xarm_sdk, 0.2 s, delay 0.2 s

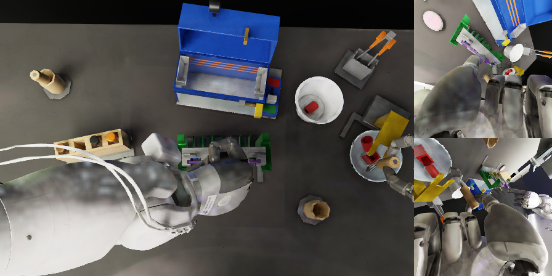R 385 -303 177, 23 62 -75, -95 31 -3, 16, tips -50 -75 197, -47 -97 196, -29 -70 100, -9 -76 95, 9 -85 85. L 376 -13 196, 60 -7 -79, 1 -100 10, 30, tips -47 77 194, -44 114 194, -23 78 97, -4 79 90, 17 85 83. Camera 302 11 866, 16 1 -99, 4 -100 -1
right.set_servo_cartesian([385.1, -302.6, 176.5, -177.6, 41.0, -106.5])
right.set_gripper_position(150)
right.move_thumb(-49.5, -74.6, 196.7)
right.move_index(-46.9, -97.4, 196.3)
right.move_middle(-29.2, -70.4, 100.1)
right.move_ring(-9.1, -75.5, 95.1)
right.move_little(8.5, -84.8, 84.6)
left.set_servo_cartesian([376.5, -13.1, 195.8, 173.0, -36.9, 4.8])
left.set_gripper_position(256)
left.move_thumb(-46.8, 77.2, 194.2)
left.move_index(-44.0, 114.2, 193.9)
left.move_middle(-23.4, 77.6, 97.3)
left.move_ring(-3.7, 78.8, 90.5)
left.move_little(16.5, 85.3, 83.3)

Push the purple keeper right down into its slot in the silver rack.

right.set_servo_cartesian([385.3, -302.5, 176.7, -177.6, 40.9, -106.6])
right.set_gripper_position(0)
right.move_thumb(-49.6, -74.4, 196.8)
right.move_index(-46.9, -97.6, 196.3)
left.set_servo_cartesian([377.0, -13.0, 216.6, 172.7, -36.9, 5.0])
left.set_gripper_position(275)
left.move_middle(-23.5, 77.7, 97.2)
left.move_ring(-3.6, 78.7, 90.6)
